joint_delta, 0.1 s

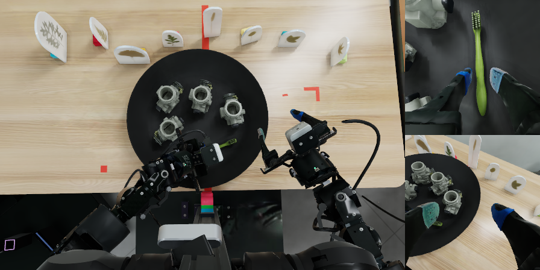R joints -40 42 1 119 26 7 -10, 248 -156 199, 80 39 -46, 48 -87 8, 72. L joints 1 -23 46 88 2 -24 30, 195 -2 36, 27 -52 -81, -95 -30 -13, 26. Camera 146 1 850, 12 1 -99, -2 -100 -1

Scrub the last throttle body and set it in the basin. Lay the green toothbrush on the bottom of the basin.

R500500500500500500500501 L492501500496497492498502
